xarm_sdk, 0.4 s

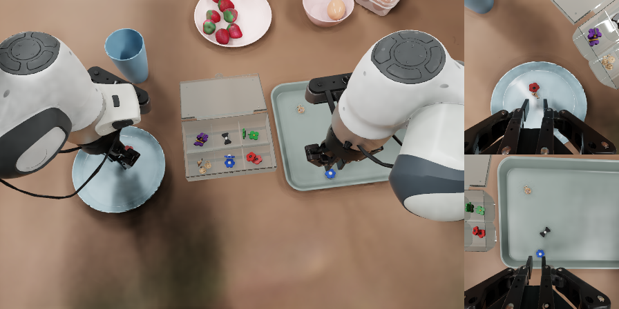R 333 -144 66, 1 -2 -100, 2 -100 2, 20. L 405 270 38, 0 -2 -100, -60 -80 2, 30. Camera 110 74 750, 36 -4 -93, -13 -99 -1
right.set_servo_cartesian([332.7, -144.4, 65.7, 178.6, -0.6, 0.9])
right.set_gripper_position(192)
left.set_servo_cartesian([405.2, 270.2, 38.3, 179.1, -0.4, -37.2])
left.set_gripper_position(289)

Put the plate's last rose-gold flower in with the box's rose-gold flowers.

right.set_servo_cartesian([325.1, -149.8, 73.8, 179.9, 0.2, 1.3])
right.set_gripper_position(197)
left.set_servo_cartesian([411.6, 267.2, 26.2, 180.0, -0.1, -36.8])
left.set_gripper_position(292)
